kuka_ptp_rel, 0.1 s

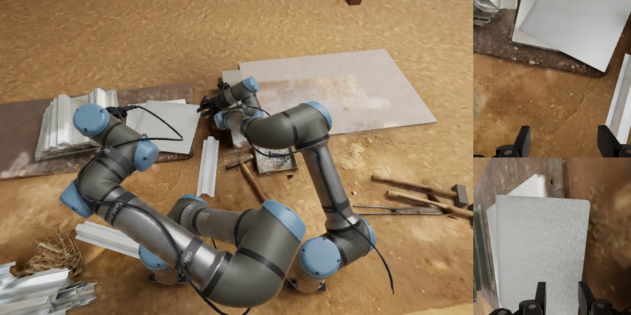R joints -61 -147 -70 -22 137 41, 714 216 69, -2 80 -60, 1 -60 -80, 34. L joints -27 -44 -124 -89 75 38, 291 363 330, 37 7 -93, 37 -93 8, 65. Camera -198 -10 1074, 54 3 -84, 5 -100 0

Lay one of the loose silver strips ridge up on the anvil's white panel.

R: PTP_REL {A1 -0.11, A2 -0.21, A3 0.63, A4 -1.32, A5 0.45, A6 -1.28}
R: GRIP(34.4)
L: PTP_REL {A1 3.91, A2 1.01, A3 -2.43, A4 0.13, A5 0.99, A6 -0.23}
L: GRIP(65.6)
